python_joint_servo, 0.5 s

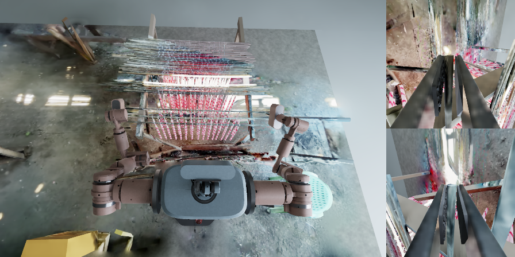R joints -77 71 114 -107 23 93 76, 558 -494 688, 57 -3 -82, -82 2 -57, 10. L joints -112 -94 85 -110 7 96 -82, 563 508 713, 57 7 -82, 82 -2 57, 10. Camera -47 51 1908, 36 -1 -93, 1 -100 2
right.servo_j([-1.345, 1.242, 1.982, -1.876, 0.409, 1.622, 1.329])
right.gripper.move(0.010)
left.servo_j([-1.957, -1.643, 1.475, -1.912, 0.124, 1.680, -1.424])
left.gripper.move(0.010)

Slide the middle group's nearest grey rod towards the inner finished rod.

right.servo_j([-1.367, 1.234, 1.977, -1.898, 0.417, 1.611, 1.351])
right.gripper.move(0.000)
left.servo_j([-1.944, -1.646, 1.467, -1.931, 0.117, 1.677, -1.420])
left.gripper.move(0.000)
